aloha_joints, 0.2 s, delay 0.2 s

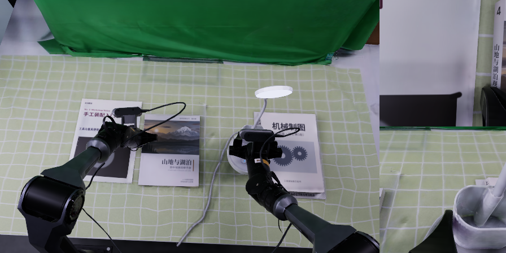R joints 37 96 -41 72 -31 -49, 384 -150 99, 82 0 -57, 2 -100 2, 70. L joints -14 108 -60 -4 29 -15, 377 198 15, 28 -11 -95, 7 -99 14, 0. Camera 54 17 949, 38 2 -93, 8 -100 1
[-0.243, 1.890, -1.047, -0.074, 0.505, -0.261, 0.00, 0.643, 1.683, -0.722, 1.259, -0.537, -0.847, 0.71]

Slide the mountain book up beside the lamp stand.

[-0.444, 1.912, -1.076, 0.057, 0.495, -0.554, 0.00, 0.278, 1.595, -0.621, 0.701, -0.416, -0.494, 0.29]
